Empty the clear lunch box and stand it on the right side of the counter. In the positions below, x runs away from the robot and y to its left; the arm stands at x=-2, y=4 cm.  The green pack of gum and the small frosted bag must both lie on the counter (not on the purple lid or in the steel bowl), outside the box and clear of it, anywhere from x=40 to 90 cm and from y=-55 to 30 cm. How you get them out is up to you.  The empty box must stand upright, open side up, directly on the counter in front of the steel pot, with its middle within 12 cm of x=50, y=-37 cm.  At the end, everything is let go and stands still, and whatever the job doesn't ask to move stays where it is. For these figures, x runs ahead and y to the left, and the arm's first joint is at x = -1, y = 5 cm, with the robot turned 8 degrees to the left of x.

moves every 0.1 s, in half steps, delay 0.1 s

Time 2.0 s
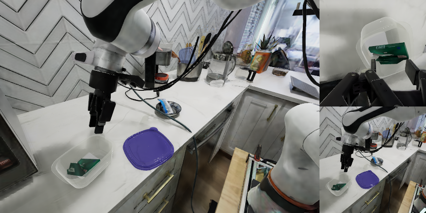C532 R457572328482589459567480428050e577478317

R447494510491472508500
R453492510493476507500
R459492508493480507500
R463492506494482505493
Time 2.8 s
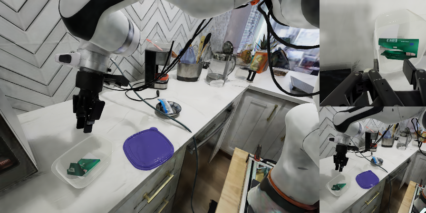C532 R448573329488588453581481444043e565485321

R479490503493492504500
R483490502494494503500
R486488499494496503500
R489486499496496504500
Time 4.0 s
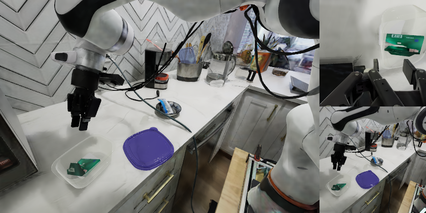C532 R445572330489586449584480449043e562488323

hold
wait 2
R499506496496502504500
R496514490490502507500
R492530483481502512500
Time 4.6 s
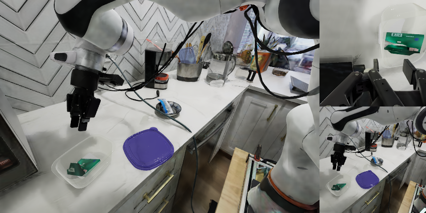C532 R444572329489585448584480449043e561488323

R488546478474500516500
R488562478473502518495
R485566481476502519495
R489558485484504515495
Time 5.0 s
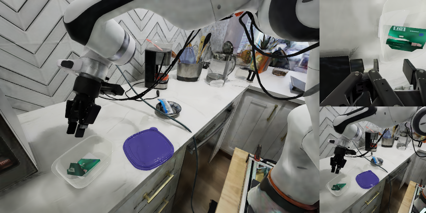C532 R442576325484575437586479453040e560490325

R492550488491504511500
R495540491495504507500
R496534493500504506500
R497532497500504506500
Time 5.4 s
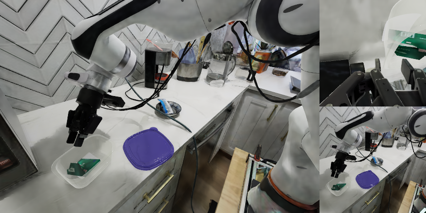C532 R441583323480569431586479454038e558492327

R499530499501504504500
R500530500501504504500
R500530500501506504500
R499532499501506504500
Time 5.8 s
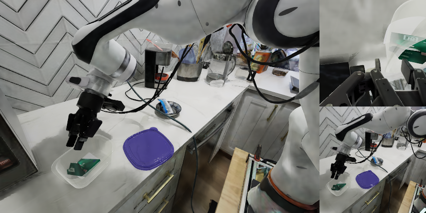C532 R441585322479568430587479455038e557493328

R501528499
R503522500
R501518501
R503514503
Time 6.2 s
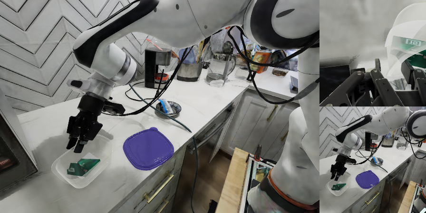C532 R441587322478567429586480454038e556493328

R501514504
R504510502
R504506502
R504500499
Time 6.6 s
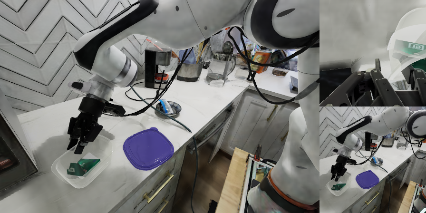C532 R440589322477568430586481453038e556493328

R504496499
R504492499
R503492500
R503494500
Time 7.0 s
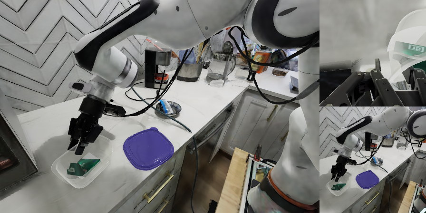C532 R441589322476568431586481452038e557493328

hold
hold
hold
hold
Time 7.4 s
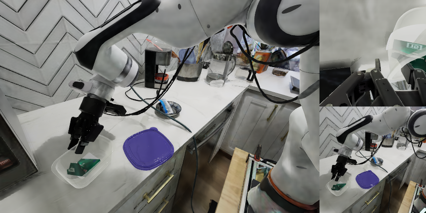C532 R441589322476568431586481452038e557492327

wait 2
R499502501499500499461
R499502501499500499461
R497502500499500499464
R497502500499500499474
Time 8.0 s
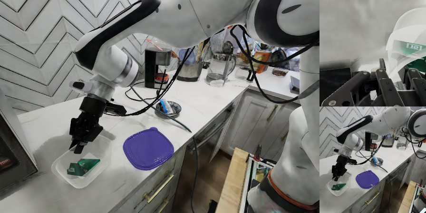C532 R441589322476568431586481452020e557492327

R499502499499500499484
R499502499499498499493
R497502500499498499493
R499502499499498499493
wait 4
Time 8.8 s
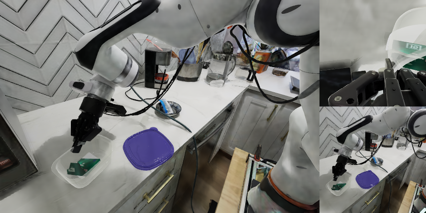C532 R441589322476568431586481452006e557492328

R504480504
R511458512
R530418527501502499493
R546384542506502497493
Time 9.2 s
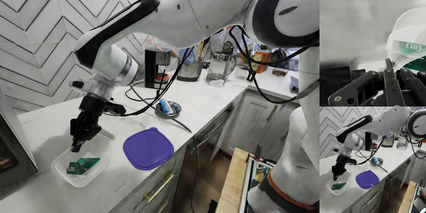C532 R441587322477567429586480453006e558492328

R573372564510504496493
R592374579513504494493
R597406582513506494493
R599438578513506491493
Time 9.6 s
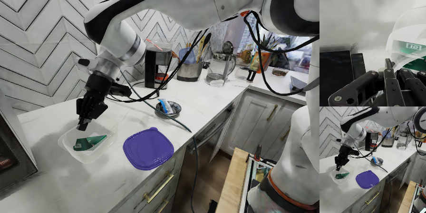C532 R447571332477569431585481452006e565487328

R595466570513506491493
R574482544509506492493
R571488544510506493493
R575488548512506492493
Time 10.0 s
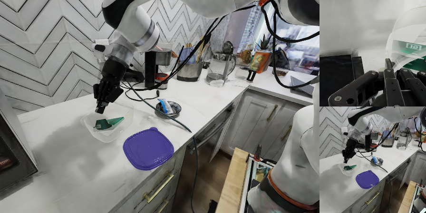C532 R457565343477573435583480448006e571483328

R583486560512506492493
R571482546510504493493
R574480549510506493493
R576482552510506493493
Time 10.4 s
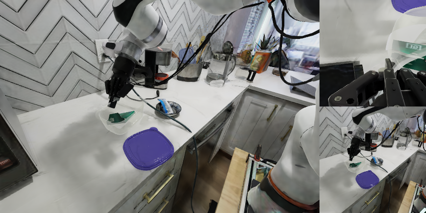C532 R464565352478576439581480445006e575482328

R585482558512506492493
R571484544510504493493
R571482546510506493493
R574482549510506493493
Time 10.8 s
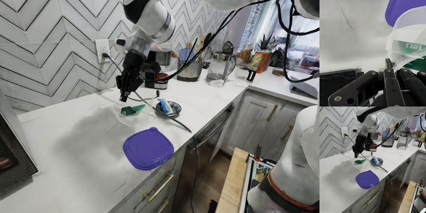C532 R472564361479579442579479443006e578480329

R580482557512506492493
R568482543509504495493
R570482545510504496493
R572482548512504495493
